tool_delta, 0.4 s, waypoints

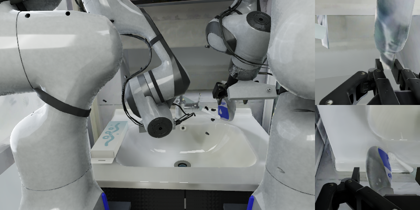R 260 281 771, 2 82 57, -100 0 4, 89. L -44 253 875, -12 -1 99, -99 -1 -12, 22. Camera 375, -2 34 94, 100 5 0

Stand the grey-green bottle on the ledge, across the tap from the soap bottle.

R500500500500500499500 L505491488504498499478
